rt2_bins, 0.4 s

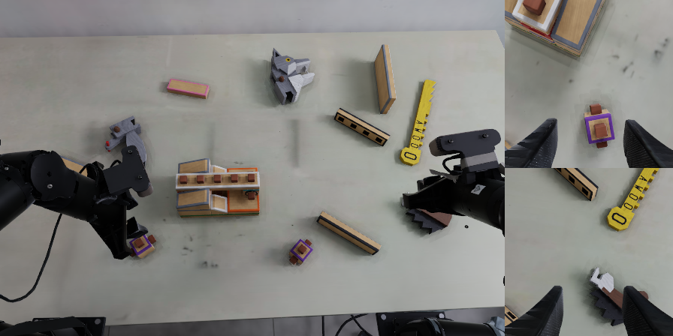R 236 -321 174, 53 -2 -85, 11 -99 10, 41. L 203 182 119, 8 -29 -95, -91 -42 5, 50. Camera 4 0 717, 44 -3 -90, -2 -100 2

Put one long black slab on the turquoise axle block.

0 126 146 114 125 142 161 147 109 140 106 137 125 155 124
